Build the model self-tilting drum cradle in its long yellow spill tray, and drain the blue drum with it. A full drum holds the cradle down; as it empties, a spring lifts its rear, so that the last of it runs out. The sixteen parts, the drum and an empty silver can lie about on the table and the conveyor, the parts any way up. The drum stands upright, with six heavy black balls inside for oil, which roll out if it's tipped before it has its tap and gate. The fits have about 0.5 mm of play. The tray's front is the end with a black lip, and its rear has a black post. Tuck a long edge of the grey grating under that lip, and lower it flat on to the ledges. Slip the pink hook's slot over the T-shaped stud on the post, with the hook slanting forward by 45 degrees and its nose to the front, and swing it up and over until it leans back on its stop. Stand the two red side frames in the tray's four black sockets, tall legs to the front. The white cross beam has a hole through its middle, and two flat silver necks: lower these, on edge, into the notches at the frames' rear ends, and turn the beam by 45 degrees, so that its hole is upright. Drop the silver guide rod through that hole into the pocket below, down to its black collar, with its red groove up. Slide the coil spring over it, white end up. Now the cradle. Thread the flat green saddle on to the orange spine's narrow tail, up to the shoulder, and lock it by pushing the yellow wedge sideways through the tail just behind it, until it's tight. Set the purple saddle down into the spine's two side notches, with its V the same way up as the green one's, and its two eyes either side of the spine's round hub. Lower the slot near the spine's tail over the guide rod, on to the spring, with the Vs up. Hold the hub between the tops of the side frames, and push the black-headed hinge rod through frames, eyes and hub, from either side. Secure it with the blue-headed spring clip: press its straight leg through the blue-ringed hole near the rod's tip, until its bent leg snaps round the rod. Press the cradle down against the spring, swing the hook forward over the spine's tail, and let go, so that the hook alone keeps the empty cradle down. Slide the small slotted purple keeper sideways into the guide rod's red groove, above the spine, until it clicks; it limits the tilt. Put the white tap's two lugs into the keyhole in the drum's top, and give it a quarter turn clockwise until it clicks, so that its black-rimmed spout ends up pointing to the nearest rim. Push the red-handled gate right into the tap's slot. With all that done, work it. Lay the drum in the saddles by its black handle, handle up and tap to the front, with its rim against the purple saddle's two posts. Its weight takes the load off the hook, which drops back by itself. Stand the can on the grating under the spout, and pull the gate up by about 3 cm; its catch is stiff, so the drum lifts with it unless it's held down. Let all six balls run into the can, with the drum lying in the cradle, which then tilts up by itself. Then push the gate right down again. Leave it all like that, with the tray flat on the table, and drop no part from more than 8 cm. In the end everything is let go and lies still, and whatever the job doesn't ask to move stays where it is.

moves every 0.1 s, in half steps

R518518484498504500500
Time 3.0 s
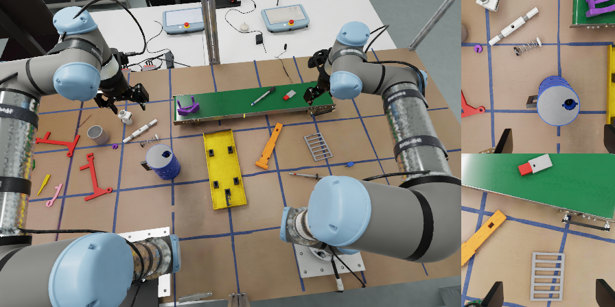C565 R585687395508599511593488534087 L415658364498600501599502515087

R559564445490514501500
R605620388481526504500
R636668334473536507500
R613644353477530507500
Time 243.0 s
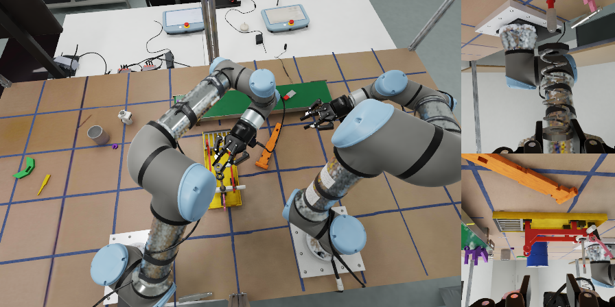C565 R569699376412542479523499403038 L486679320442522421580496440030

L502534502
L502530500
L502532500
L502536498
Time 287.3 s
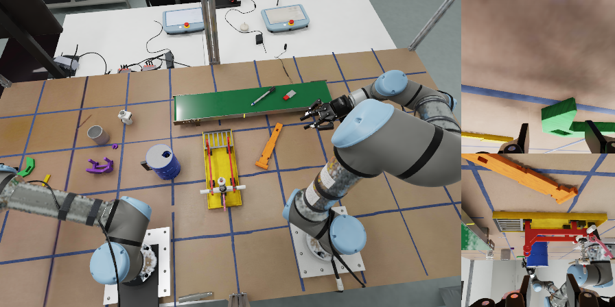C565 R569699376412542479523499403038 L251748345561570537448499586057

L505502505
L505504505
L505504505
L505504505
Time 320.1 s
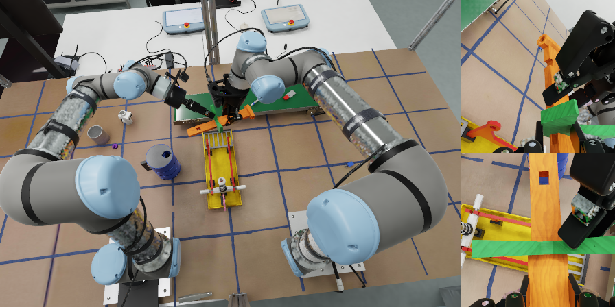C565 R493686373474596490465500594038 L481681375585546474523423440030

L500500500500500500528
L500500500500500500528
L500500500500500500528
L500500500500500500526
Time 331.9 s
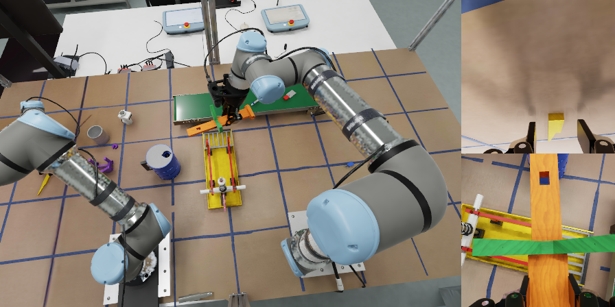C565 R492686373474596490465500594038 L282748343491571430599499487044

L501506494
L501506494
L500506496
L500504498
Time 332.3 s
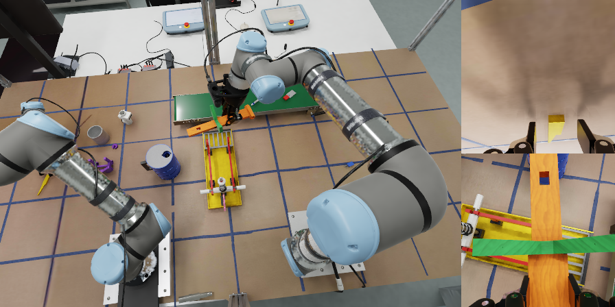C565 R492686373474596490465500594038 L282749342491571430599499487044

hold
hold
hold
hold
L500500500500500500460
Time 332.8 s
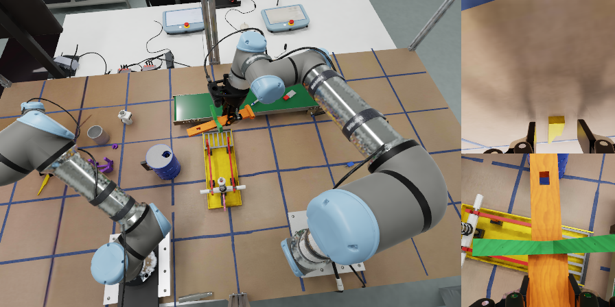C565 R492686373474596490465500594038 L282749342491571430599499487044

L500500500500500500460
L500500500500500500460
hold
L500500500500500500468
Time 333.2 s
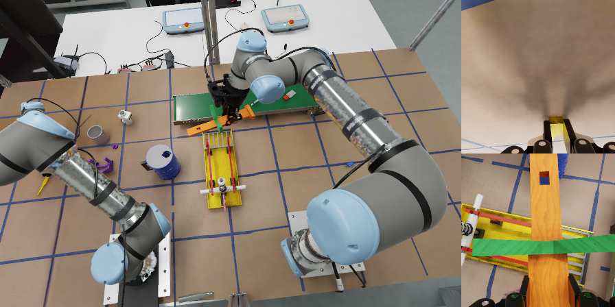C565 R492686373474596490465500594038 L282749342491571430599499487016

L500500500500500500484
L500500500500500500484
L500500500500500500484
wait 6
L500488500
L500476500
L500464500
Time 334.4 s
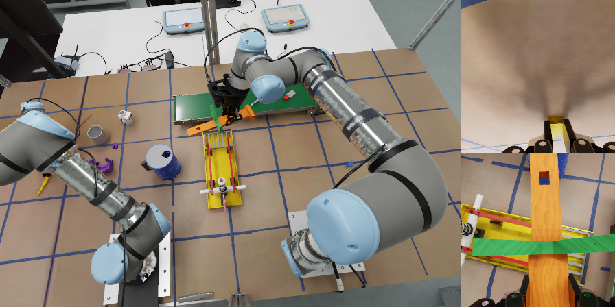C565 R492686373474596490465500594038 L282749342491571430599499487015

L500452502
L498448502
L498454502
L498466502
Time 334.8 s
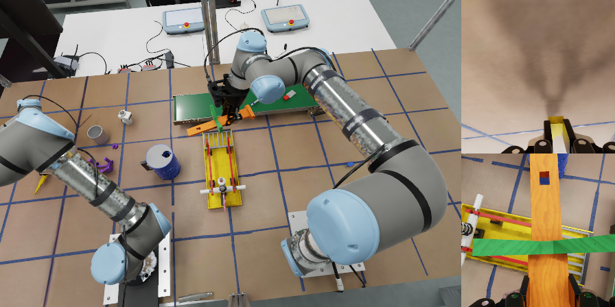C565 R492686373474596490465500594038 L282744342492571430599499487015

L498476502
L498484502
L498490502
L498492502
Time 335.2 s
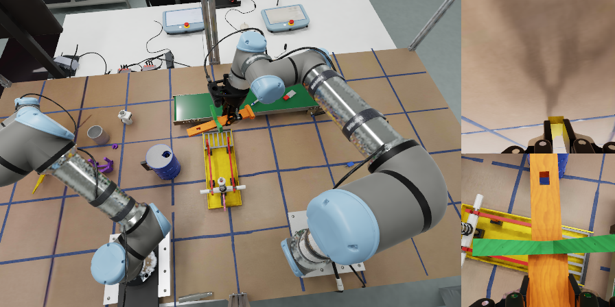C565 R492686373474596490465500594038 L282742342491571430599499487015

L500496502
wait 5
R502502500
R504506500500504500490
R508512503500512498490
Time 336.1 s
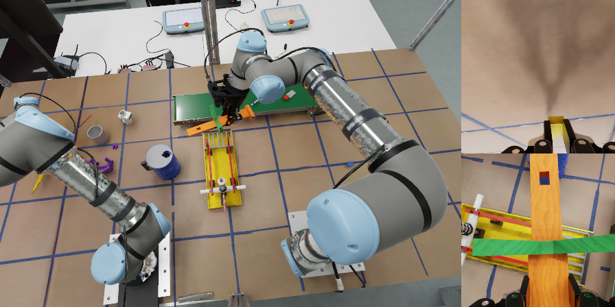C565 R493686373474596490465500594038 L282741342491571430599500487015

R514522504499520496490
R520528504499528492490
R528538505497536490490
R533546506498544488490
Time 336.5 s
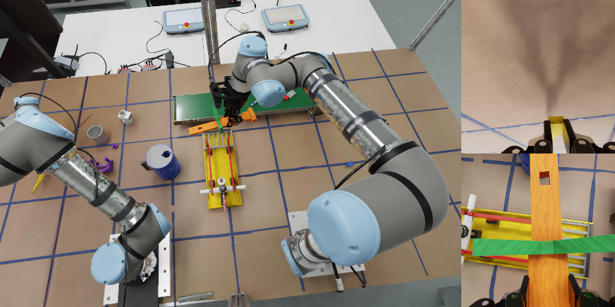C565 R495689373476597492476502597038 L282741342491571430599500487015

R539554507498552488490
R544560505498560488490
R548566504500566486490
R552570502500572486490
